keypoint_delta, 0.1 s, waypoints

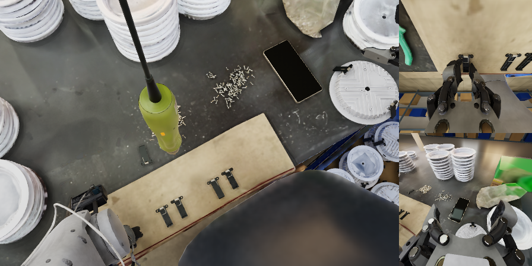R 347 552 375, -75 23 62, 63 -1 77, 121. L -161 761 -26, 0 100 0, 88 0 48, 14. Camera 791, 0 96 28, 100 0 0

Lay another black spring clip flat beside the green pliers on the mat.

L500500501505500503493500497
